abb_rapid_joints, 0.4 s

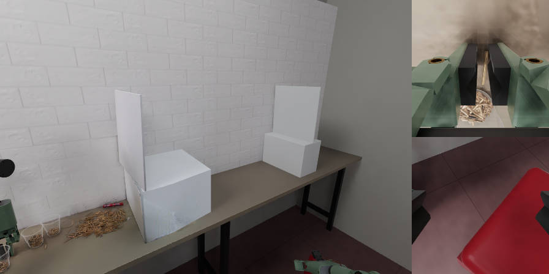R joints 109 -87 -68 -81 13 52 -9, 739 -423 -144, 75 0 -66, 2 -100 2, 75. L joints 39 53 -88 -58 -37 114 -37, 630 714 18, 0 1 -100, 62 -79 -1, 9. Torso joints 450. Base. Camera 89 2 609, 96 1 -29, 1 -100 0
T_ROB_R: MoveAbsJ [108.7,-87.2,-68.4,-81.3,12.6,52.3,-9.3], vmax, fine, tool0;
T_ROB_R: g_MoveTo 75.4;
T_ROB_L: MoveAbsJ [38.6,52.8,-88.5,-58.3,-36.5,113.5,-37.3], vmax, fine, tool0;
T_ROB_L: g_MoveTo 8.7;
Set_torso [450.2];
Set_base [0.0,0.0,0.0];

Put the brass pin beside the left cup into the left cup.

T_ROB_L: MoveAbsJ [38.9,52.9,-88.9,-58.4,-36.4,112.9,-37.1], vmax, fine, tool0;
T_ROB_L: g_MoveTo 10.9;
Set_base [-0.3,0.0,0.0];
